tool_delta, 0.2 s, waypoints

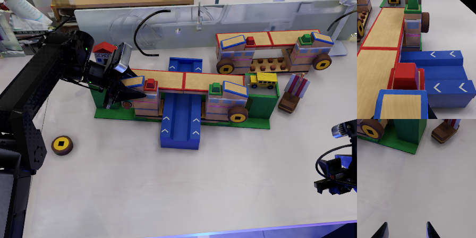R 306 534 266, -20 70 68, 96 0 28, 31. L -83 596 492, 93 37 -7, -7 -2 -100, 31. Camera 710, 1 83 56, 100 -1 0

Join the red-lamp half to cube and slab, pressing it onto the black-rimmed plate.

R500500500500500500501 L495500500500497499528
